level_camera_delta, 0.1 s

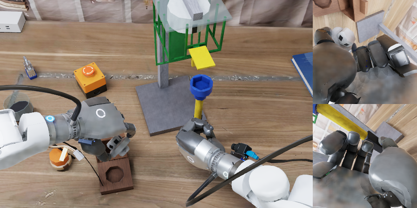R 90 781 525, 14 20 97, 99 4 -15, 18, tips -45 -146 237, -46 -176 237, -11 -127 172, 11 -127 167, 23 -134 139. L -107 722 435, -7 95 29, 66 -18 73, 54, tips -78 134 221, -79 202 221, -32 148 127, -13 150 125, 2 166 111. Camera 892, -2 80 61, 100 2 0

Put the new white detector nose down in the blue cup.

R500500500500500500482t500500500i500501500m500500500r500500500 L498486504487494489481t500500500m500500500
